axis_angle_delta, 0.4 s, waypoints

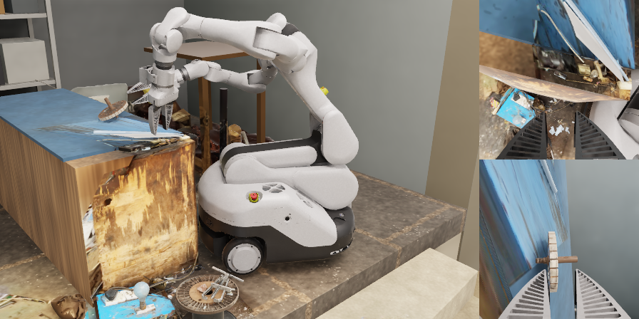R 605 -250 655, 92 24 -32, 31 9 95, 42. L 488 278 659, 10 -31 -95, -74 -66 13, 43. Base. Camera 470 1918 1133, -15 -93 -34, -99 16 0

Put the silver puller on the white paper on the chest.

right position: -5.5 -1.3 1.7; rotation: -0.78 0.48 0.40 0.2; gripper: 4.3
left position: -1.5 2.5 -5.0; rotation: 0.84 0.22 -0.49 9.4; gripper: 5.1
base: 0.0 0.0 0.0
